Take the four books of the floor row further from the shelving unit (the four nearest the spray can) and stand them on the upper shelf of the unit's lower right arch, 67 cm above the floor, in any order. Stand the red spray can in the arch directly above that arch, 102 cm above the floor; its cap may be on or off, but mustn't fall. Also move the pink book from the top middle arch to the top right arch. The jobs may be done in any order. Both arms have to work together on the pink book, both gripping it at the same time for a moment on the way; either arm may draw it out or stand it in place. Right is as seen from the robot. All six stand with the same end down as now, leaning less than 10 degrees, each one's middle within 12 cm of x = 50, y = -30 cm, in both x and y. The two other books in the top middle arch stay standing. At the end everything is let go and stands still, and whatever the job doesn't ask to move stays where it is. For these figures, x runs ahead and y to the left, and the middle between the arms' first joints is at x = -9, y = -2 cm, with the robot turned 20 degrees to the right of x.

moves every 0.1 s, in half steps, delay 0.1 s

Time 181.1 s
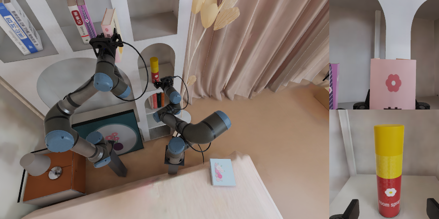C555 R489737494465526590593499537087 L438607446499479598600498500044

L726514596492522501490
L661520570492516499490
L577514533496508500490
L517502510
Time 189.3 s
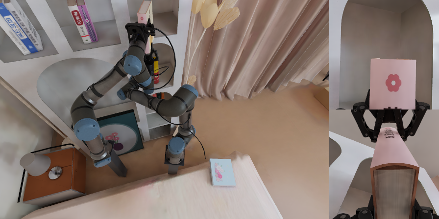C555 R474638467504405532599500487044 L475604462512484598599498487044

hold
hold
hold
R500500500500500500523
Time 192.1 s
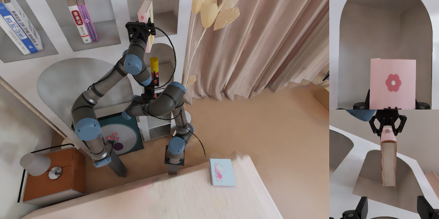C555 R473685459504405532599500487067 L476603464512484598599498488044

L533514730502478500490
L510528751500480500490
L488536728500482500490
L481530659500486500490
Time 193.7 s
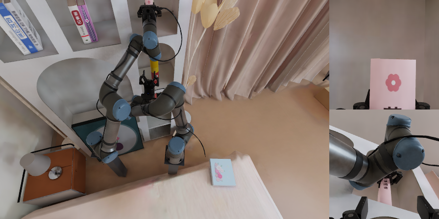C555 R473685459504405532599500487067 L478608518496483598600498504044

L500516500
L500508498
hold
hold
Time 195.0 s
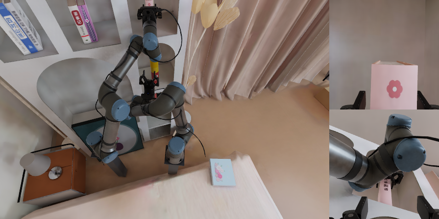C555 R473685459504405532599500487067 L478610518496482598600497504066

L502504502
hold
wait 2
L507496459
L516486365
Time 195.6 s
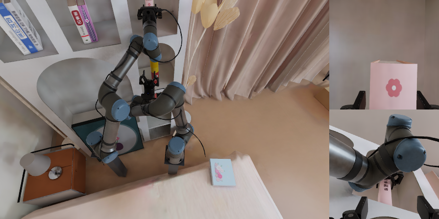C555 R473685459504405532599500487067 L478610517496483598600498504066

L515480280
L499482294
L493492390
L493496471
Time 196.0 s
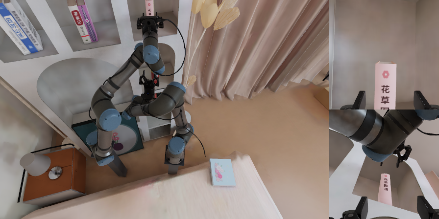C555 R473685459504405532599500487067 L480608486496483598600498504066

hold
hold
hold
hold
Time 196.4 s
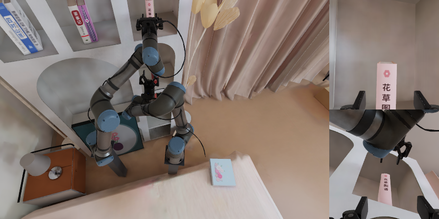C555 R473685459504405532599500487067 L480608484496483598600498504066

hold
hold
hold
hold
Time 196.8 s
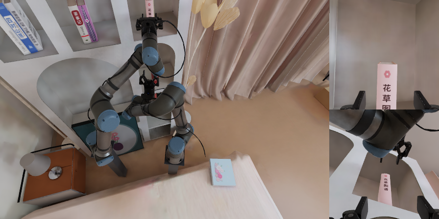C555 R473685459504405532599500487067 L480608484496483598600498504066

hold
hold
hold
hold
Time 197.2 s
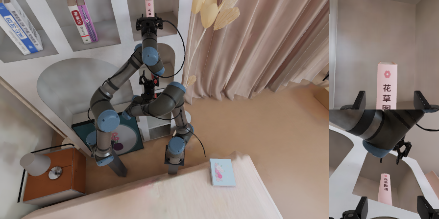C555 R473685459504405532599500487067 L480608484496483598600498504066

done
